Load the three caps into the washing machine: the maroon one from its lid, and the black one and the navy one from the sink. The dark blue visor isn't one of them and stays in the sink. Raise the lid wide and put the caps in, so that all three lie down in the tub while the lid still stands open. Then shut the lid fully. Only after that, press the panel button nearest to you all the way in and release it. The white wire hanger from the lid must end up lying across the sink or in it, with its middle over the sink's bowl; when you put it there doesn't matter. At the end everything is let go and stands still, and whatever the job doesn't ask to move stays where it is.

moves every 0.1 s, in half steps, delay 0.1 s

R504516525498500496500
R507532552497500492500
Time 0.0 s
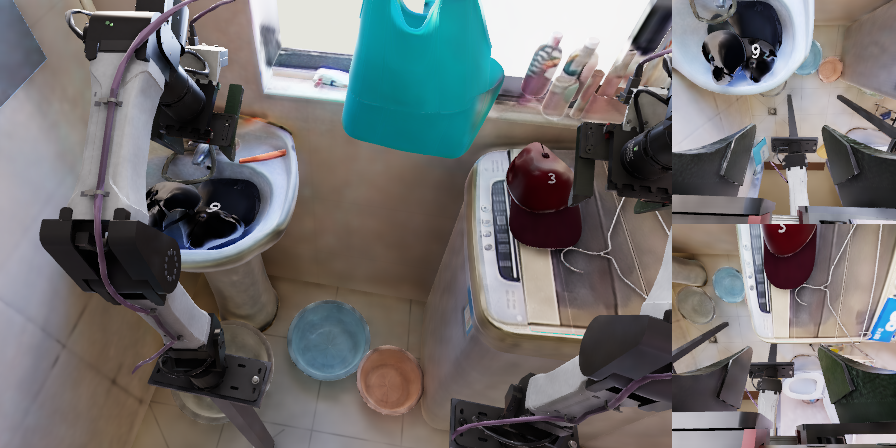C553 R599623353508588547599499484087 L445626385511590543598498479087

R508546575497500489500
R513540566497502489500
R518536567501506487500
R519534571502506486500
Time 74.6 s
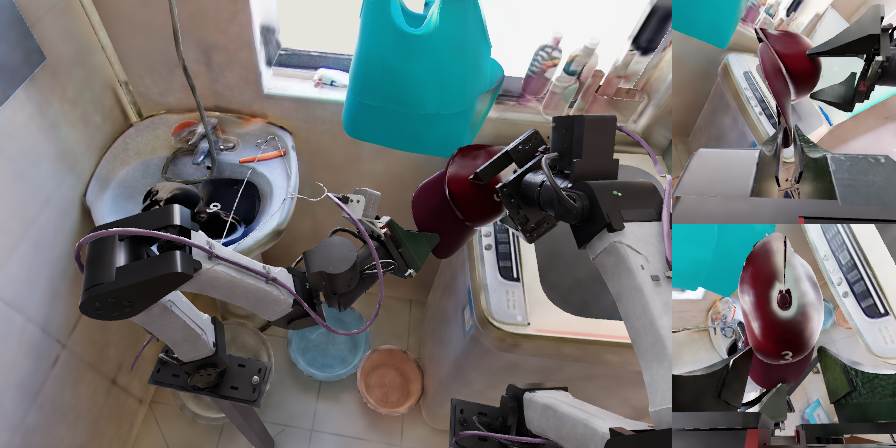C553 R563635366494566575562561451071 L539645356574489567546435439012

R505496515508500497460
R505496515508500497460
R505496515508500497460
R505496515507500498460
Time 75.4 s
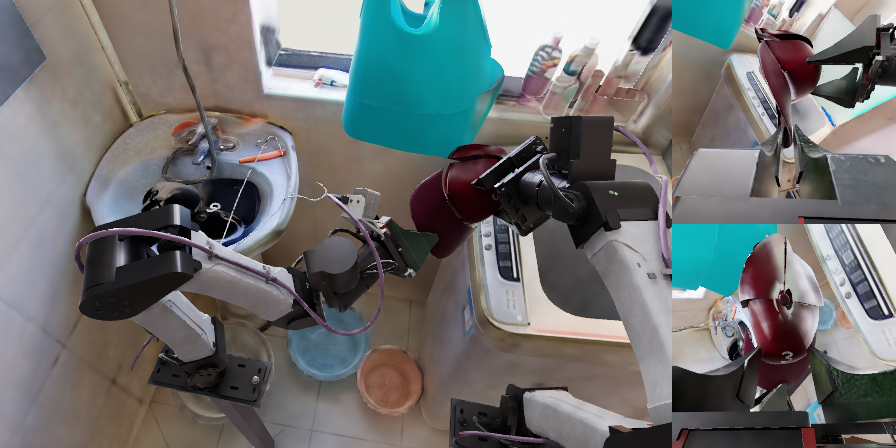C553 R563636367493565576562562452061 L539645357573490568548436439012

R506492508506502497490 L503496497
R506492508506502497490 L503496497
R506492508506502497490 L503496497
R506492508506502497490 L503496497
R507492507 L503496497
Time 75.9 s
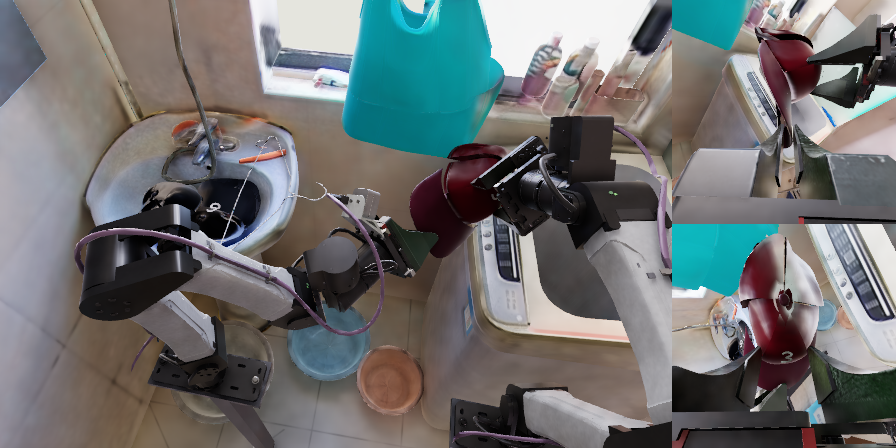C553 R563636367493565576562563453061 L539645357573490568548436439012

R507494507 L503496497
R506494505 L504496496
R506494505 L503496494
R507494504 L503496494
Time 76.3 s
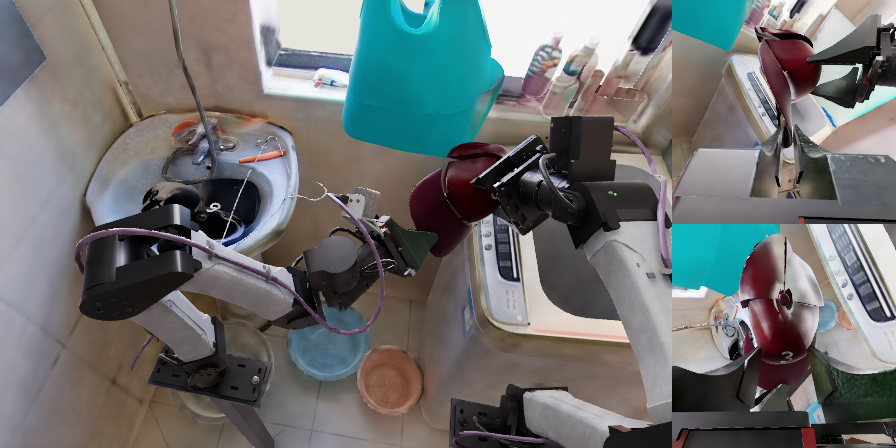C553 R563636368492564576562563453061 L539645357573490568548436439012

R507494504 L503498494
R507494504 L503496494
R507494504 L503498494
R507494504 L503498494
R507494504 L503496494
R507494504 L503498494
R506494503 L503496494
R506494503 L503496494500502497540
R507494504 L503498494500502497540
R503498500 L501500499500500500540
R484512482490496508490 L493514510500494508516
R478518477486494509490 L492522515501492511512
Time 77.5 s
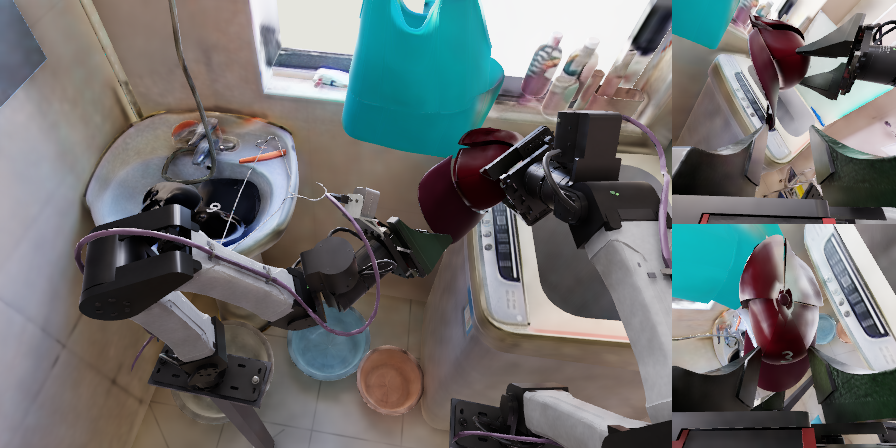C553 R566633371499558581564563456061 L540642355575485564540433438062

R478518477486494509490 L492522515501492511500
R480518477486494509490 L494520513501492511500
R482518478488496508490 L495520512499492510500
R485514481489496506490 L495520509499494510500
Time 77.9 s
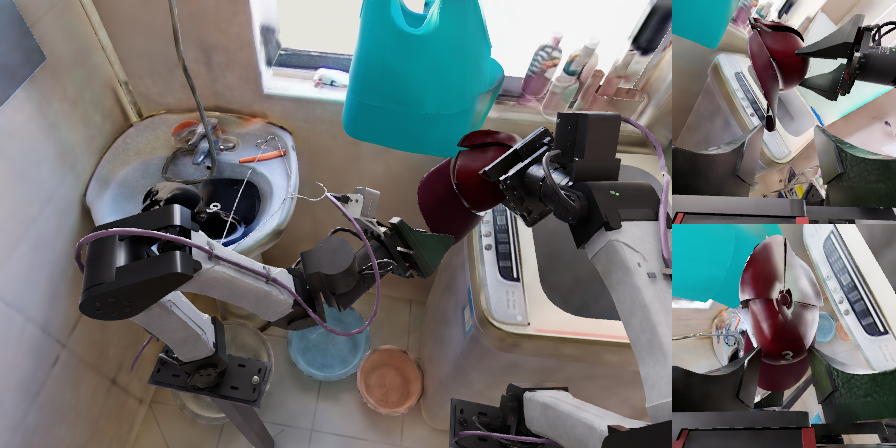C553 R566634370498561580563562454061 L540643355575486565541433438066

R488510486492496506490 L495516509500494508500
R494504492 L496512507500496506500
L477510484
L454512461
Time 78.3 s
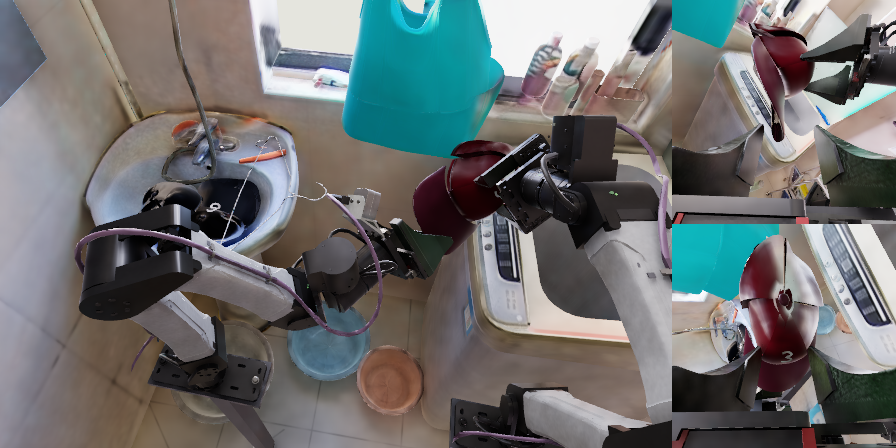C553 R564636368494564577563562453061 L540644356574488566545435439066

R503496503 L442512453
R533500508497496492490 L437506462499498504500
R562506512489490485490 L438502482496496510500
R577510513485484481490 L440508492495494514500
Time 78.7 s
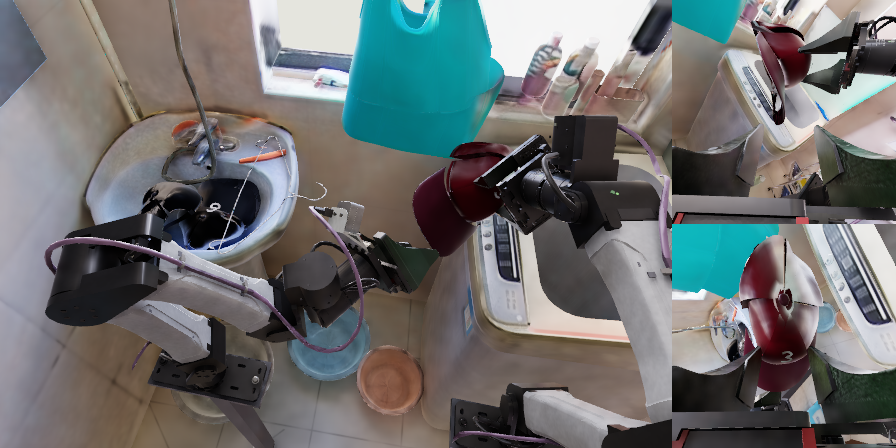C553 R567636369495565576563561452061 L531643349574488566545435439066

R581514511480476477490 L442516507491494527500
R577518505479470476490 L447530522488494537500
R571518502480468477490 L452532529487496542500
R574522502479468476490 L455520535482496541505
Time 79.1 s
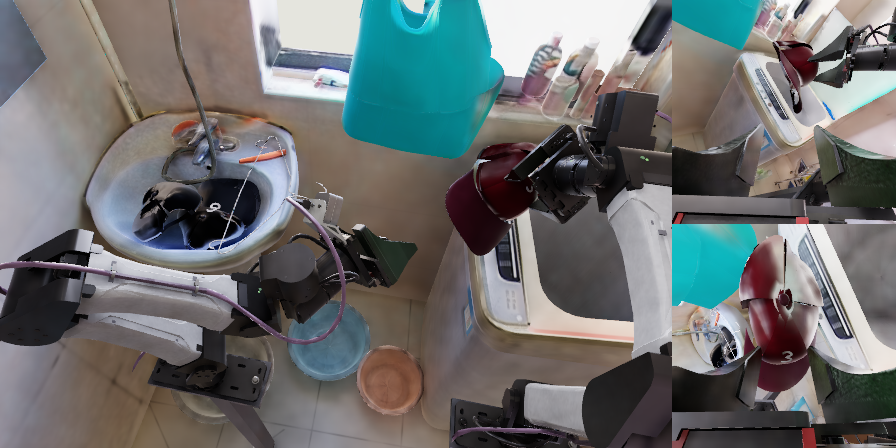C553 R582637372497572569571550450061 L522641353570497571555439444066

R575524500476466476490 L459518528481500542505
R572522501478468477490 L461520522479504541500
R576524499476468476490 L458522519478504539500
R579526496475468477490 L456522519476504538500
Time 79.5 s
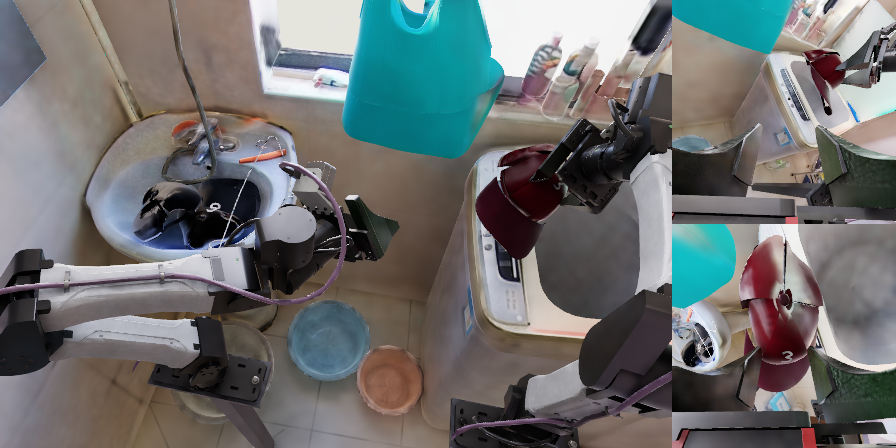C553 R594640374498579561581537454061 L514639361565514575569447451070

R576524496476470479490 L458516516478504534500
R580528495473470479490 L454512518476504532505
R580528492472470477490 L451514518476504532505
R577528492473472479490 L453516517477504531500
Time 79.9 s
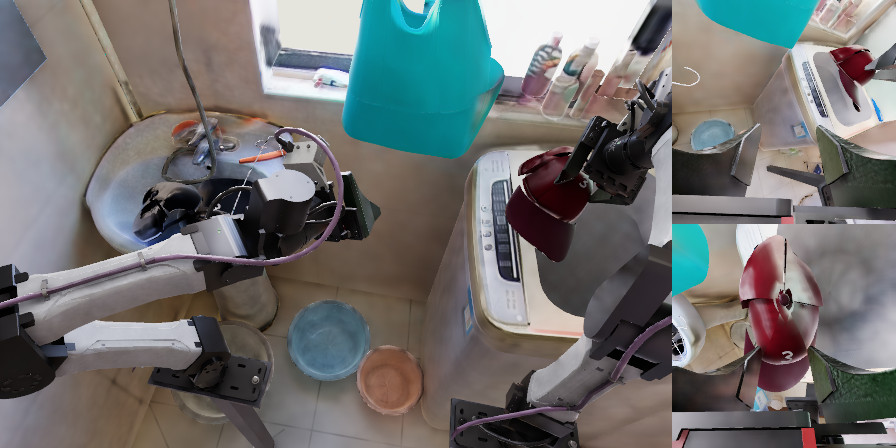C553 R607642377500584554589525461061 L506637367557530576579454459075

R583530489469472477490 L451522512476504530500
R588532486468472476490 L448522513475504528500
R587532487468474476490 L450518514476502524500
R590536481466476478490 L447518514474500520500
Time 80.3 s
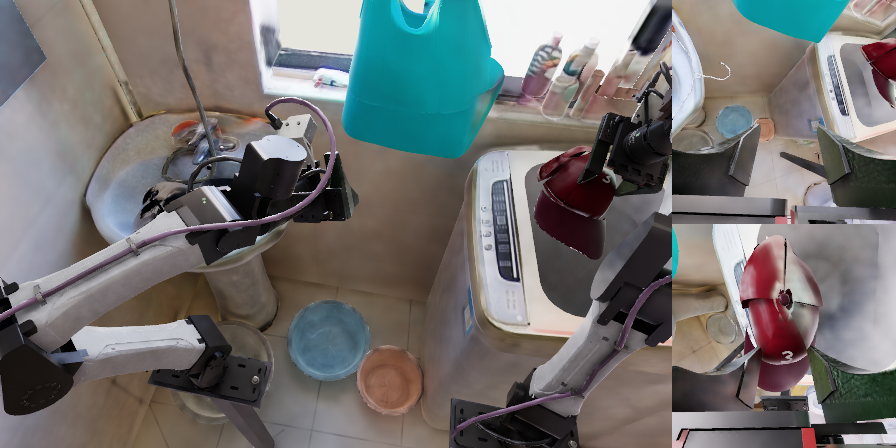C553 R620644380503588547594513470061 L496638373548545575587462468075

R591536480465476476490 L444520511472500516500
R588534480466476478490 L444518511472498513500
R558530474469482483490 L441520511472496510500
R531524469475488491490 L438522512471496506500
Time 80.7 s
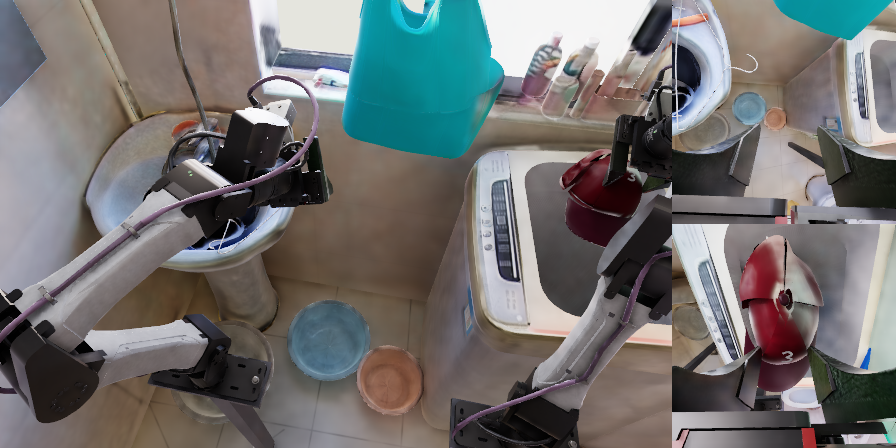C553 R633646382509591540597500478061 L485640378538558573592466479075

R511520467479492497490 L441522511472496504500
R509516473483494498490 L441522509472494499500
R510516477486496498490 L442522507471494496500
R510518480486496498490 L437524510471492493500
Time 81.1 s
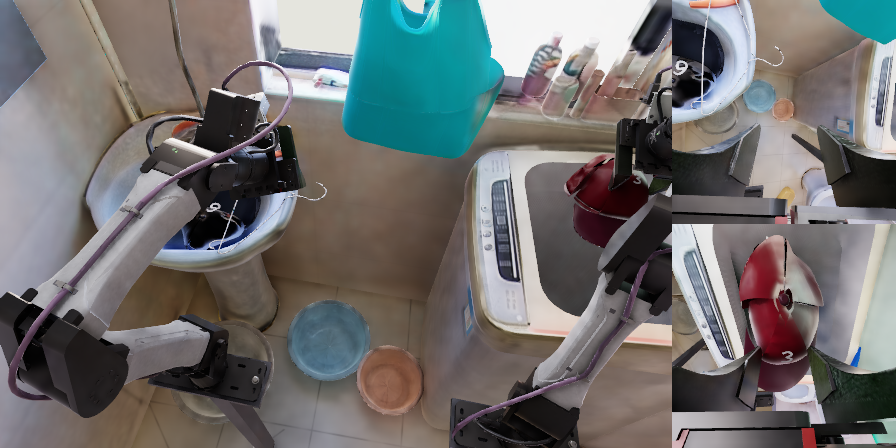C553 R633646380509593537598498480061 L471643383528568568594467494075

R509518481487498499490 L437524510471492493500
R506512487490500499490 L440524510473492491500
R504506493 L441522511471492490500
L468514503480498490500
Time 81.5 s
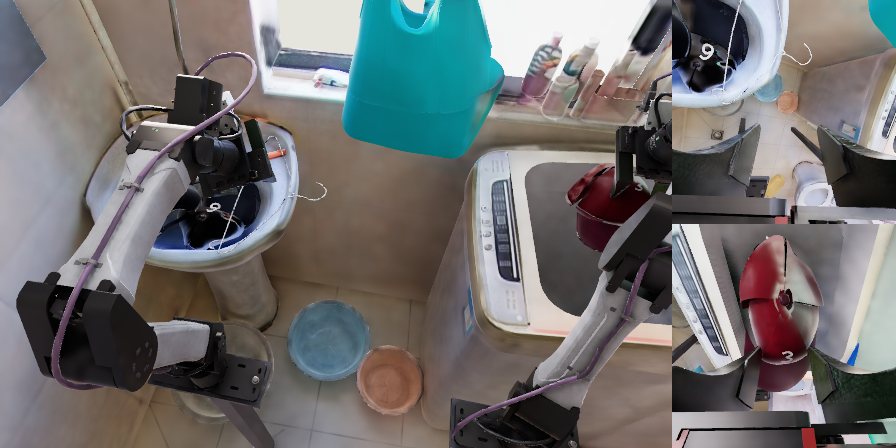C553 R634649378509595531598497481061 L457647387521577561594467510075

L466516505480496490500
L459516506478494491500
L443518516474488490500
L433524518474484490500
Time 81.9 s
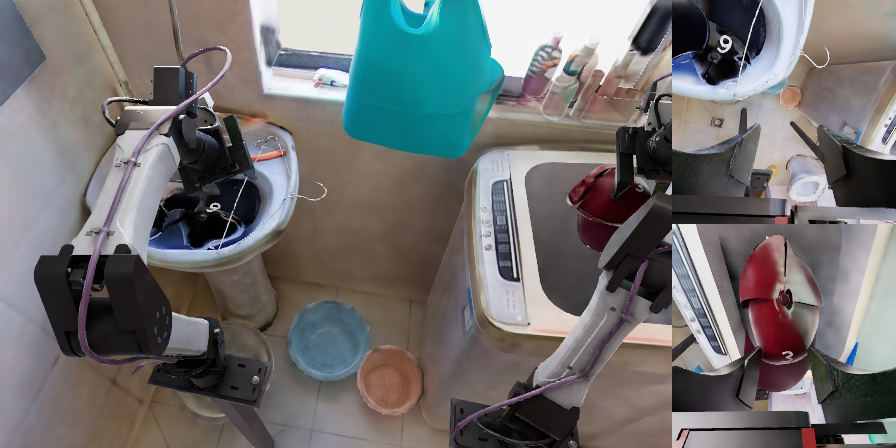C553 R634649378509595531598496481061 L447650390517582555592467521075

L436526515473486489500
L438524512473486489500
L466516505480492490500
L465518503480492490500
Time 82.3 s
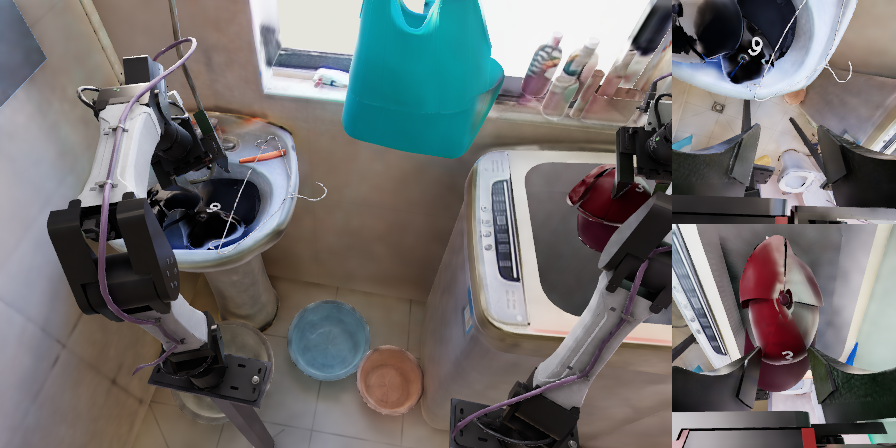C553 R634649378509595531598496481061 L434654395511588546589470535075

L458518505478490488500
L438524514473484489500
L431532516473482489500
L437536513471484490500
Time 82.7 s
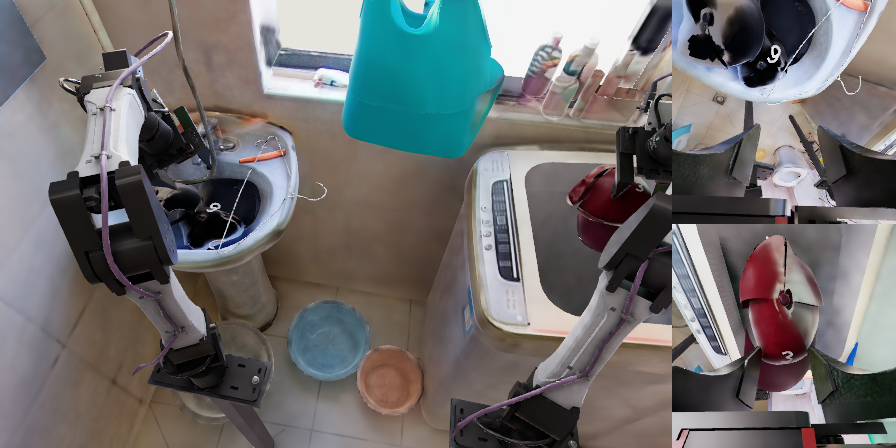C553 R634649378510595531598496481061 L424656400509591539585472545075

L440536510471484490500
L438540512473486491500
L438546512474488493500
L441552509473490494500
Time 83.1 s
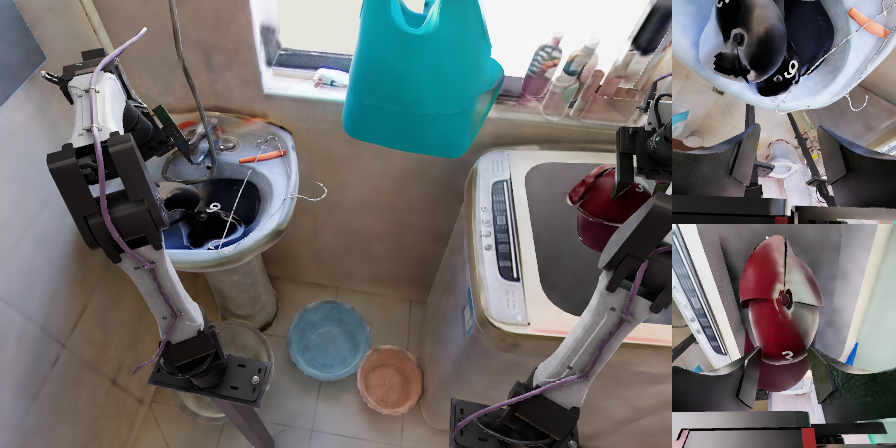C553 R634649378509595531598496481061 L412662405509595531580475554075

L444556511474492496500
L447560514477496495500
L453560514478496494500
L468548503481498494500
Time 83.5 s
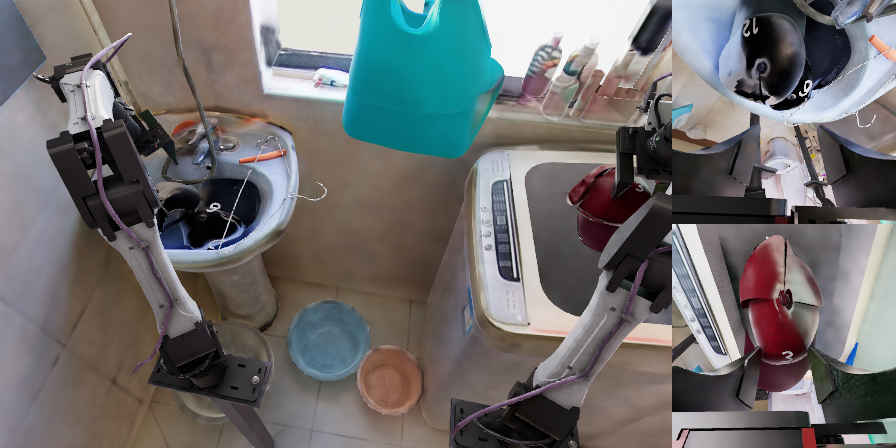C553 R634649378510595531598496481061 L402670411507597525578479558075

L474542498481498494500
L481538494484500494500
L481538497484500494500
L484540491484498494500
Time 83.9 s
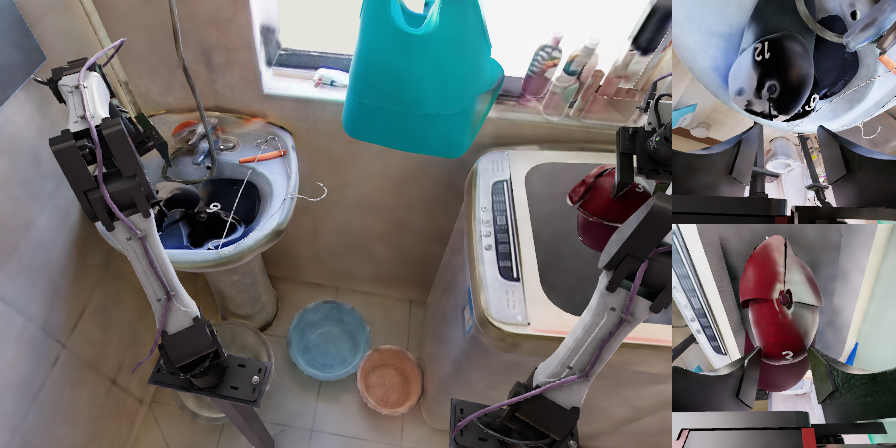C553 R634649378510595531598496481061 L396674415506597522579482559075

L488536489484498494500
L494530486485498492500
L494526486485498492500
L495526485485498492500
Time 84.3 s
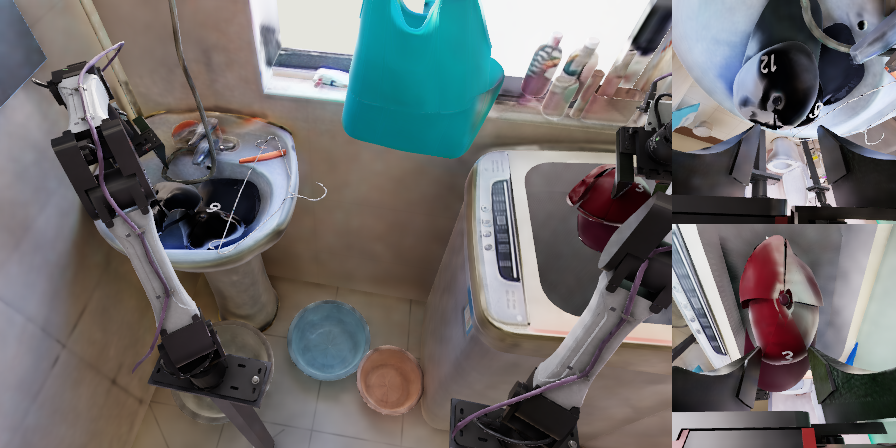C553 R634649378510595531598496481061 L394677417506598521579483559075

L495528485485498492500
L498530485485498492500
L500526482485498492500
L505522480485498492500
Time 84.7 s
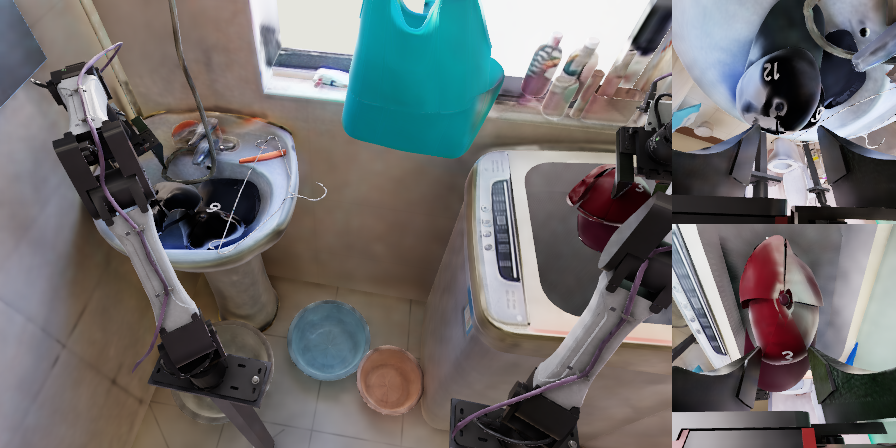C553 R634649378510595531598496481061 L392679418505598520579484560075

L507520477487498491500
L507518477488498492500
L507518477488498492500
L507518477488498492500
